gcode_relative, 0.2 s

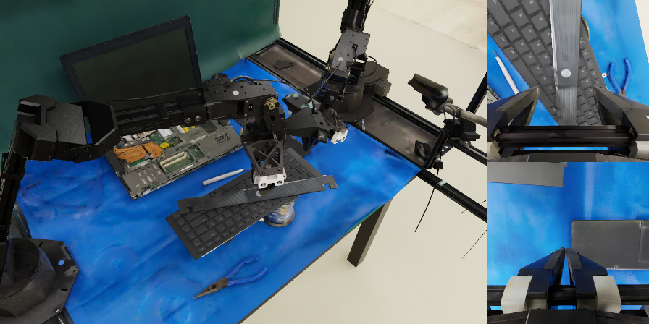R -99 -229 44, -4 36 -93, 100 3 -3, 0. L -163 -8 147, -1 0 -100, -88 47 1, 63. Camera -537 343 747, 52 -43 -73, -63 -77 0

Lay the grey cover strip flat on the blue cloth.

T2 G91 G1 X0.0 Y-0.2 Z-5.6 A0.1 B0.0 C0.2 S62.6
